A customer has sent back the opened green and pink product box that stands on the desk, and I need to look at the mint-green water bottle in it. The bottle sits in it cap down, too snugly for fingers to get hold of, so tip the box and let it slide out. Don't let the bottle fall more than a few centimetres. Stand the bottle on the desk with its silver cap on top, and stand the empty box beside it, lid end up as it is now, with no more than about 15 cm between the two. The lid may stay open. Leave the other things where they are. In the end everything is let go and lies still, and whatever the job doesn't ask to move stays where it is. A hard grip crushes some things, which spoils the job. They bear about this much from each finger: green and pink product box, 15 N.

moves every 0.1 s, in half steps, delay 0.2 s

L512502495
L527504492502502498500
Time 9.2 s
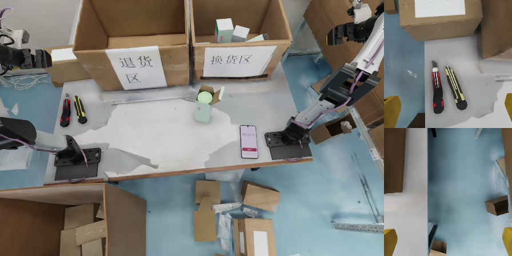C566 R643651412497587550599497510094 L353653385497587549600499508094

L551508482506504498500
L568506473510504499500
L566502473512502499500
L564500476514500497500
L564504480514500495500
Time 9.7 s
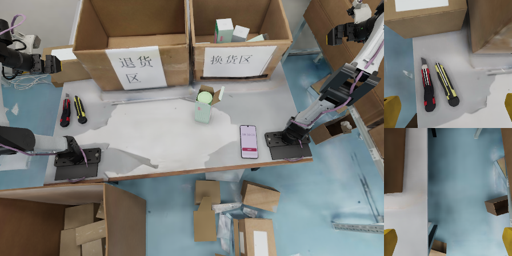C566 R643651412497587550599497510094 L365656380502587549600497500094

L568510481514500495500
L572508481517500493500
L570506481519498493500
L567506483519498493500
L565506485521498493500
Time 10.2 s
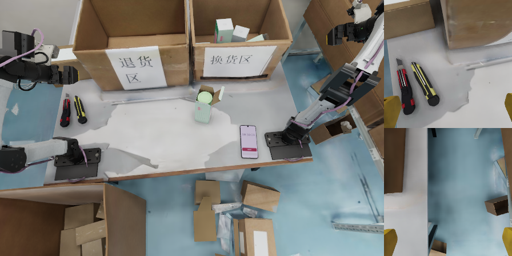C566 R643651412497587550599497510094 L382660374510584554599495490094

L565506489521496491500
L563506490521496491500
L565506493523496490500
L565506493523496490500
L565504493523498488500
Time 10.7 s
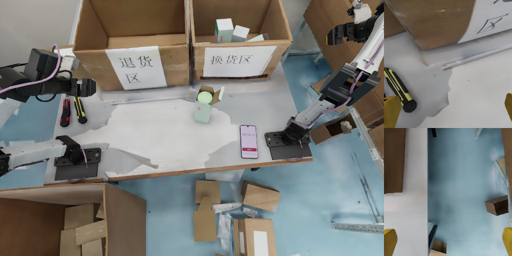C566 R643651412497587550599497510094 L397664368517580558598493480094

L567502495525498488500
L569502495525498486500
L569502495525498486500
L570504497525498486500
L574506497525500486500
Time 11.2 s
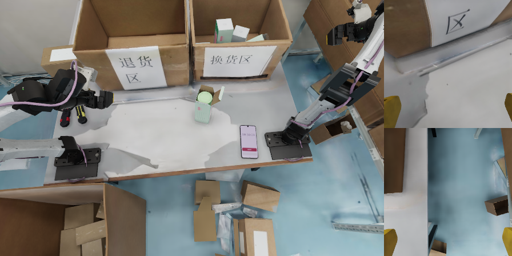C566 R643651412497587550599497510094 L414669361528572564594492468094

L575506495523502486500
L577504495523502484500
L581502496523504484500
L581502496523504484500
L582502496523506484500
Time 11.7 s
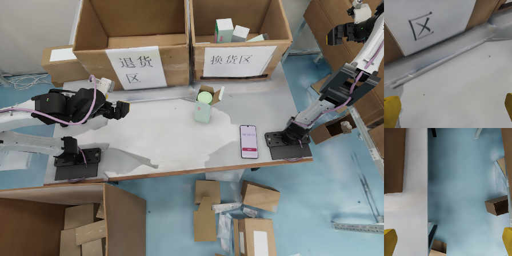C566 R643651412497587550599497510094 L430675357537564567591492458094

L583502494525506484500
L583502492523508484500
L585502492523508484500
L587500492523510484500
L587500492523510486500
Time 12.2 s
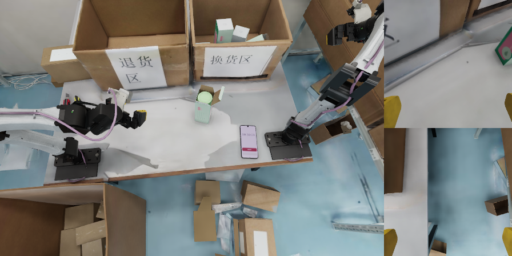C566 R643651412497587550599497510094 L446680353546555569586492449094

L587502490523510486500
L589502490523510486500
L587502488523510486500
L587502488521510485500
L589502488521510485500
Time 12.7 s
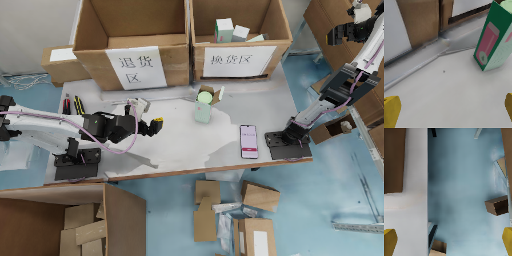C566 R643651412497587550599497510094 L463686349556546569580494440094

L589500488519508485500
L593496488519508483500
L597486487517508481500
L599480487517508479500
L599482487515508481500
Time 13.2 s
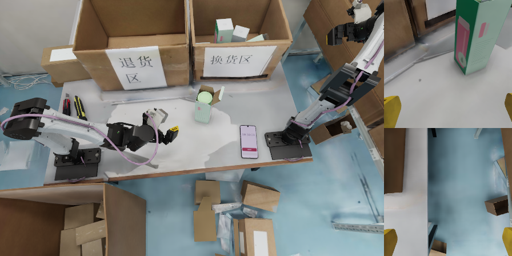C566 R643651412497587550599497510094 L479694345562539568574499433094

L591484488513506483500
L579486489511504485500
L565486491511504487500
L549484493509502489500
L540484497507502490500
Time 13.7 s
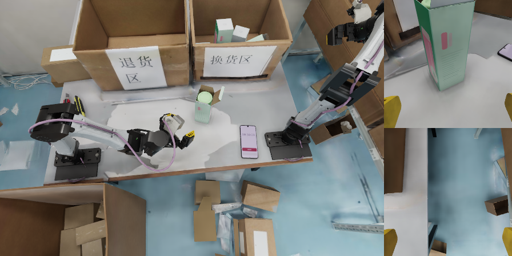C566 R643651412497587550599497510094 L493696342567532567570499429094

L536486497507500490500
L536486497505500492500
L534492496505500492500
L530492496504500494500
L528492498504500494500
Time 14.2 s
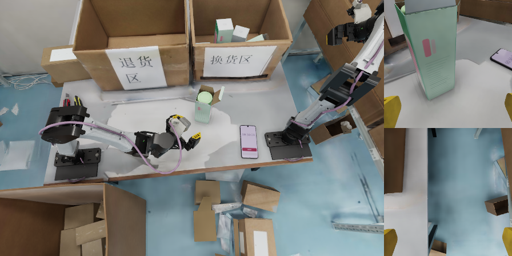C566 R643651412497587550599497510094 L500697341570528566569499428094

L528492496504500494500
L526490498504500494500
L520490497504500494500
L516490499
L514488499
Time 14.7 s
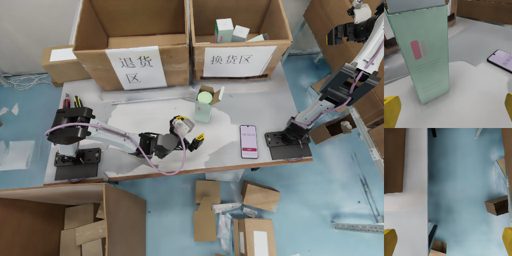C566 R643651412497587550599497510094 L503698340570527566568500427094

L512488499
L512490499
L512490499
L512490499
L512490499
L512490499
L510492501
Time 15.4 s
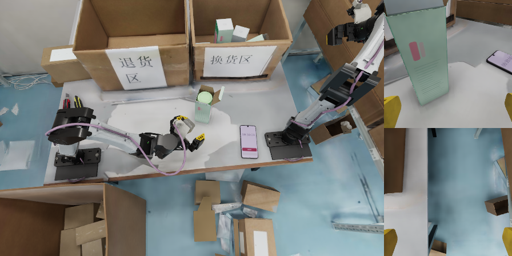C566 R643651412497587550599497510094 L503698340571527566568500427094

L506492500
L506492502
L506492502
L506492500
L506492500
L506492500
L506492502
L506492502
L506494502
L504496502
L504496502
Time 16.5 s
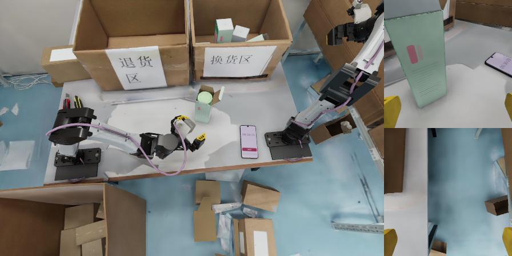C566 R643651412497587550599497510094 L504697340571526566568499427094

L504496502
L504496502
L504496502
L504496502
L504498502
L502498500
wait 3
